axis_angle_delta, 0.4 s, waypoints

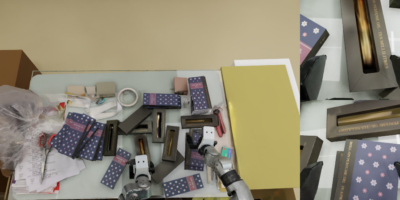R 339 -214 59, 66 13 -74, -3 -98 -20, 81. L 233 32 43, 66 4 -75, 3 -100 -2, 69. Camera 77 8 1117, 38 -2 -92, -2 -100 1

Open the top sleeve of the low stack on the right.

right position: 1.9 -1.9 -0.1; rotation: 0.10 -0.08 -0.99 8.7; gripper: 8.1
left position: -0.4 -1.1 -0.5; rotation: -0.36 -0.40 0.84 1.8; gripper: 6.9
